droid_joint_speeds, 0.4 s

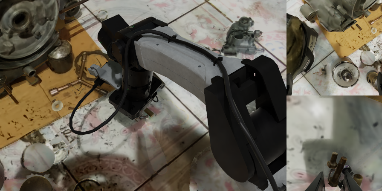R joints 32 130 102 -63 0 -20, 365 -50 23, -1 0 -100, 79 -62 0, 23. L joints 12 78 97 -84 7 11, 275 316 299, 44 -4 -90, -2 -100 3, 98. Camera -9 -5 714, 51 -8 -85, -4 -100 7

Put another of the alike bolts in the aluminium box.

[0.00, 0.01, -0.01, 0.02, 0.00, 0.00, 0.77, 0.00, 0.00, 0.00, 0.00, 0.00, 0.00, 0.00]
